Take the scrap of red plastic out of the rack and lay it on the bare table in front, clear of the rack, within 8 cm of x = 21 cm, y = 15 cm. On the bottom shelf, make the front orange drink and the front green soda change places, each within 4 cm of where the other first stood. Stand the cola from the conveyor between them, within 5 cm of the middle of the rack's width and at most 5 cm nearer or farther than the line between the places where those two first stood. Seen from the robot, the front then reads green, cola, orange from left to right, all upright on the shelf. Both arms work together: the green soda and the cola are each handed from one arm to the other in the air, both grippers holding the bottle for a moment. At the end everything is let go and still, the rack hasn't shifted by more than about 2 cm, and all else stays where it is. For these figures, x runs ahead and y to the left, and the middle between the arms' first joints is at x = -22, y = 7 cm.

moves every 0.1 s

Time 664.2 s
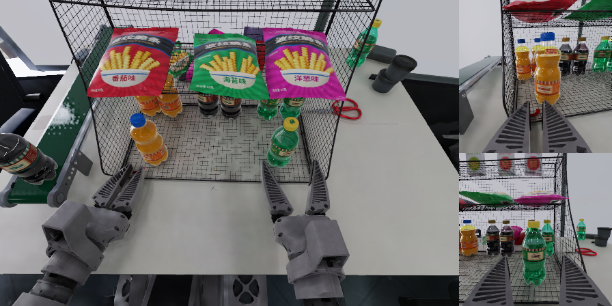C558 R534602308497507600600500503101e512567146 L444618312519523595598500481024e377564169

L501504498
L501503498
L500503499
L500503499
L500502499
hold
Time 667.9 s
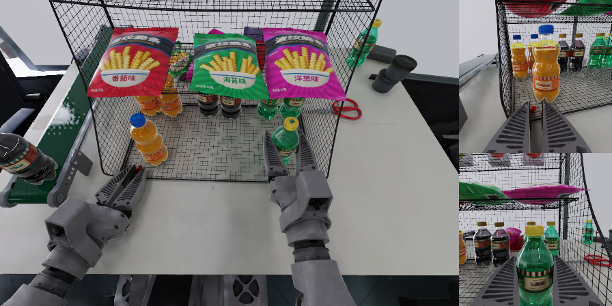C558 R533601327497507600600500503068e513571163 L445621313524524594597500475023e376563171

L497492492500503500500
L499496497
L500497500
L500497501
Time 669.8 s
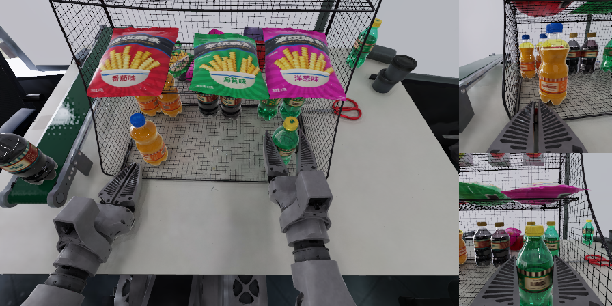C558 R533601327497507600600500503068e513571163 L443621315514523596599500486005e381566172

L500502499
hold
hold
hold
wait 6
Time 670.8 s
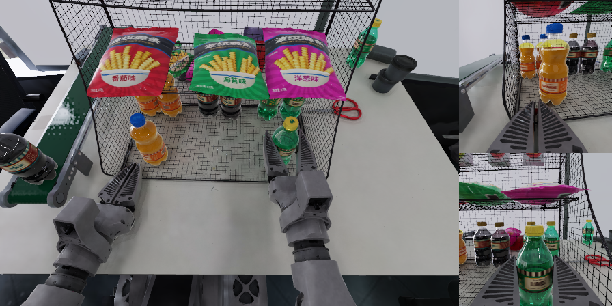C558 R533601327497507600600500503068e513571163 L443621315514523596599500486005e381566171

R494491497500498500490 L500491495
R489482495500497500490 L500481491
R471483487501493500490 L501482479499507500500
R457488481502489500490 L503488468499513500500
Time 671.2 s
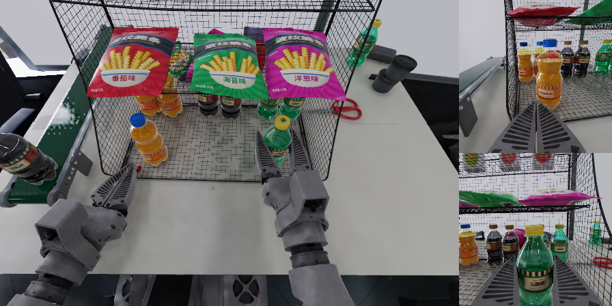C558 R525598324489508599599501511068e513571159 L443615310520523595598499480000e376564167

R452494477501486500490 L505496463500516501500
R500500500500500500490 L500500500500500500500
R500500500500500500490 L500500500500500500500
R492496497 L506496495500504499500
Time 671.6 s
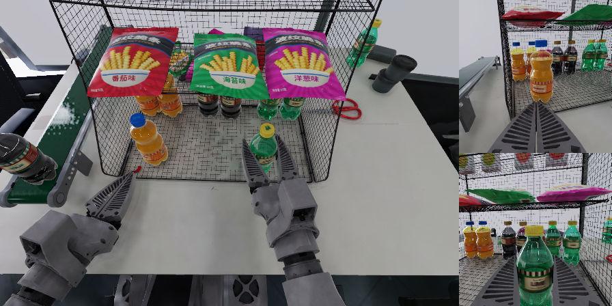C558 R518600321483510598599501517068e514570156 L444615305527525593596499472000e371560164

R492493497 L500499495
R499493500 L501497500
R499493501 L500497500
R499493501 L500497500
R499493501 L500497500
R500494501 L500497501
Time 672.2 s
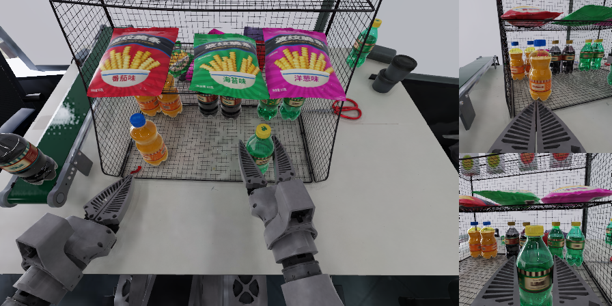C558 R517599320482509598598501518068e514570155 L444615304528525593596499471000e370559164

R500496500 L500498500
R500498500
hold
hold
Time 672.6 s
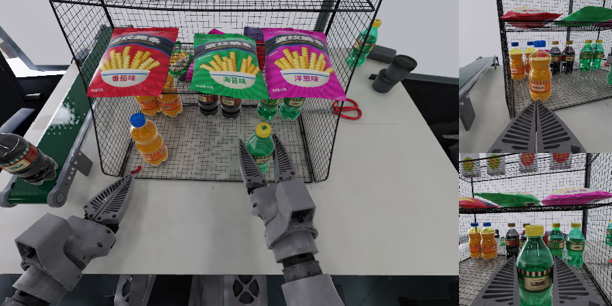C558 R517599320482509598598501518068e514570155 L444615304528524593596499471000e370560164

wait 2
L498502505501496501524
L495505510501491501524
L495507513500488500516
L495507515500488500500
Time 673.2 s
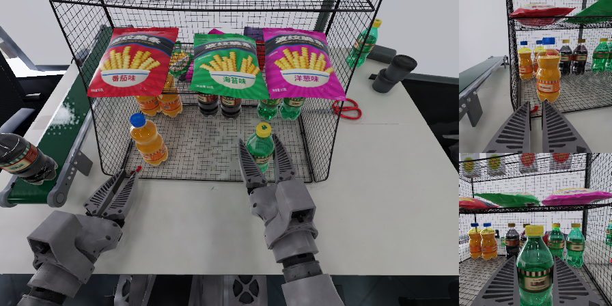C558 R517599320482508598598501518068e514570155 L442616308516523596599500484023e376563165

L497507513500490500500
L498507510500492500500
L500508508500496500500
L502509507
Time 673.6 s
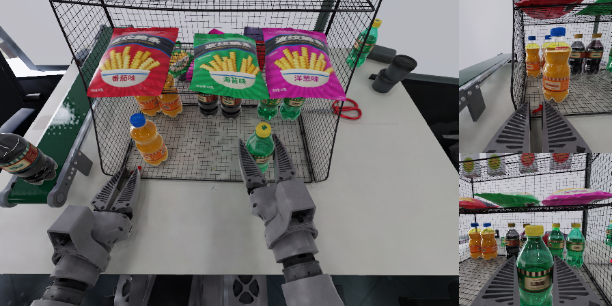C558 R517599320482508598598501518068e514570155 L440620311507524597600500493023e383567167

L502506504
L502502502
L505501501
R500500500500500500504 L508501500
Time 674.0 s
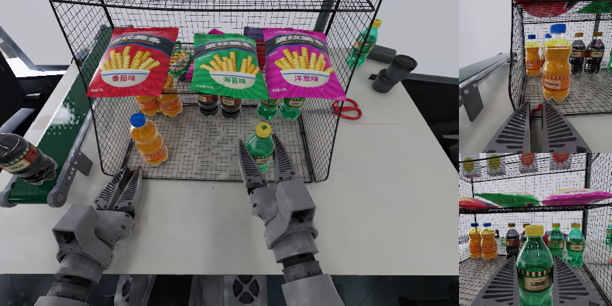C558 R517599320482508598598501518068e514570155 L441621312507523597600500493023e384567168

L509501500
R500500500500500500490 L509501500
L506501500
L502501500
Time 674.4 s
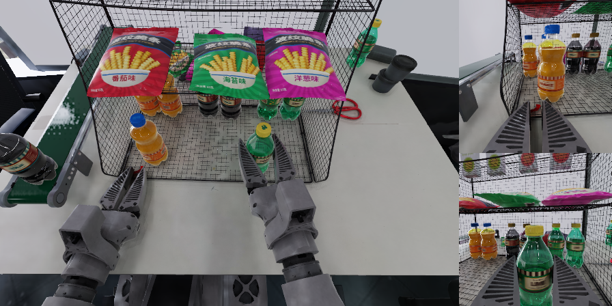C558 R517599320482508598598501518068e514570155 L444621312507523597600499493023e386568169

L501496501
L501491501500502501500
R500500500500500500504 L500495501
L500502499
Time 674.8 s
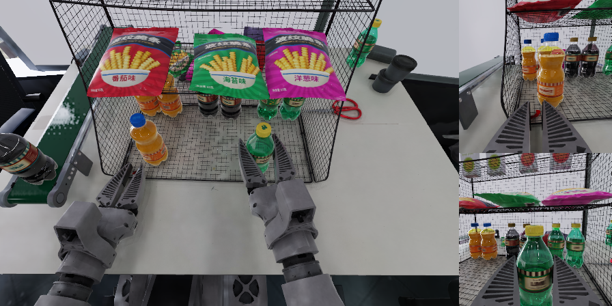C558 R517599320482508598598501518068e514570155 L444618313509522597600500491023e384567168

R500500500500500500490 L501504499
L501504499
L501503499
L501503499
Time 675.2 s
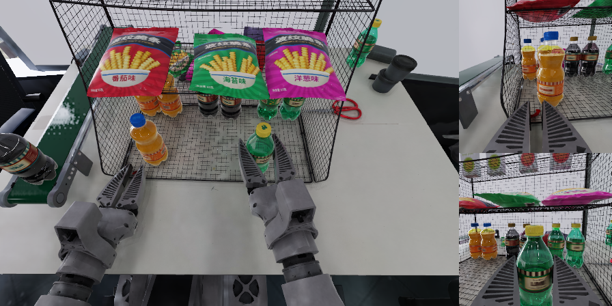C558 R517599320482508598598501518068e514570155 L444618312509523597600500491023e384567168

R500500500500500500504 L500502499
R500500500500500500490
R500500500500500500493
R500500500500500500493
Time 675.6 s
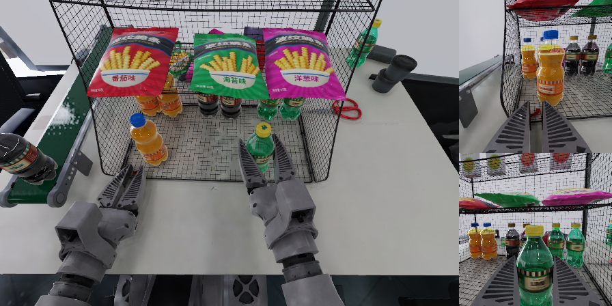C558 R517599320482508598598501518068e514570155 L444619312509523597600500491023e384567168

R500500500500500500493
L500500500500504500500
L500500499500508500500
L497500499500511500500
